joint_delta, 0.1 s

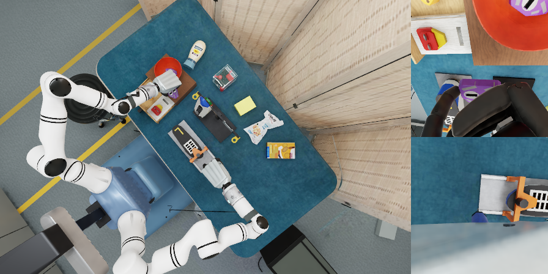R joints 79 -77 -57 -38 -97 105 36, 395 -162 223, -17 3 -98, -10 99 5, 21, tips -30 84 133, -35 120 133, -30 80 72, -46 83 66, -64 89 60. L joints -65 -60 -15 -103 -11 46 62, 473 252 165, -11 -37 -92, 99 1 -12, 50, tips 35 69 137, 39 133 135, 32 81 71, 49 85 65, 65 90 57. Camera 438 -59 1235, 2 3 -100, 78 -63 -1

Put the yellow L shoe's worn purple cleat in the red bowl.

R500500500500500500500479t500500500i500499500m500500500 L527512509561527427510450t500500500i500500500m500500500r500500500
